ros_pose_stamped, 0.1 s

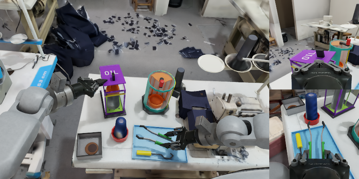R 372 -8 53, 26 62 -74, 92 -39 0, 44. L 563 234 225, 63 -70 -34, -74 -67 0, 0. Camera 10 200 854, 62 -10 -78, -6 -99 8
right_pose: {position: {x: 0.3715, y: -0.0081, z: 0.0533}, orientation: {x: -0.780, y: -0.513, z: -0.299, w: 0.198}}
right_gripper: {position: 0.0439}
left_pose: {position: {x: 0.5627, y: 0.2338, z: 0.2253}, orientation: {x: 0.749, y: -0.332, z: 0.525, w: 0.233}}
left_gripper: {position: 0.0000}

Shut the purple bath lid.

right_pose: {position: {x: 0.3735, y: -0.0115, z: 0.0294}, orientation: {x: -0.783, y: -0.510, z: -0.296, w: 0.197}}
right_gripper: {position: 0.0419}
left_pose: {position: {x: 0.5573, y: 0.2328, z: 0.2044}, orientation: {x: 0.750, y: -0.332, z: 0.522, w: 0.233}}
